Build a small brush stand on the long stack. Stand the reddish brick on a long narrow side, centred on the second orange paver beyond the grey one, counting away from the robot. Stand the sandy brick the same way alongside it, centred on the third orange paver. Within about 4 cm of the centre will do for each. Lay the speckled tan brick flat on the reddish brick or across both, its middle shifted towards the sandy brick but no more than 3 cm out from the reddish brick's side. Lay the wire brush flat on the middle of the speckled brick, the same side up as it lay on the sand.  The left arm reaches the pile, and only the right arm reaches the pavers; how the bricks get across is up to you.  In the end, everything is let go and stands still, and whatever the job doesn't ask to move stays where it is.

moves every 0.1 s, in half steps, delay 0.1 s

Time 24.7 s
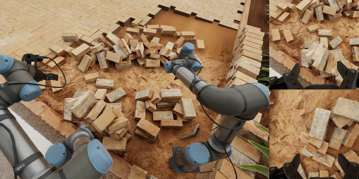C555 R573729440491599505537508407088 L381664377501587549600498501087

R220546504501458508500
R253540498499464506500
R264542472499466506500
R232548442499462506500
R264542446501466506500
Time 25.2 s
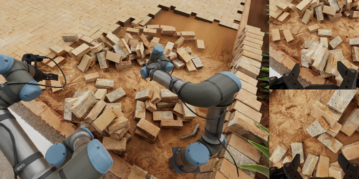C555 R516738436485599502561511422088 L381664377501587549600498501087

R288544426499468506500
R272548398499464506500
R302542408499468506500
R329540400499472504500
R326544383499472504500
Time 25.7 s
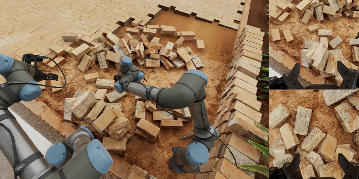C555 R473747418481598498578513438088 L381664377501587549600498501087

R282554340497464505500
R326548354497470505500
R366540375497474505500
R406530402498482502500
R443518439500488502500
